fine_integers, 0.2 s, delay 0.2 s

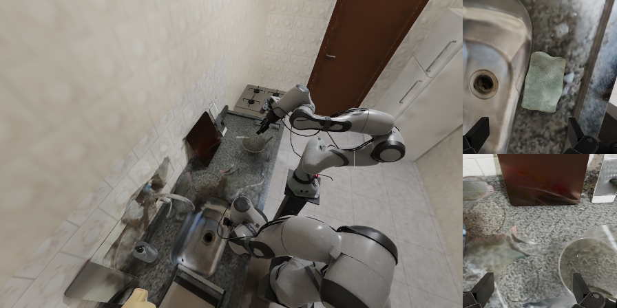R 349 -360 396, 50 2 -87, -1 -100 -2, 88. L 312 162 115, 5 -5 -100, -97 -24 -4, 88. Camera 232 484 1150, 21 -60 -77, -94 -34 1
34856,-35951,39569,-30167,242,-8012,8840,31164,16165,11521,24659,-19337,1155,8840

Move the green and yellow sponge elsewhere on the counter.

34856,-35951,39569,-30167,242,-8012,8840,30966,13930,8750,23325,-21019,348,8840
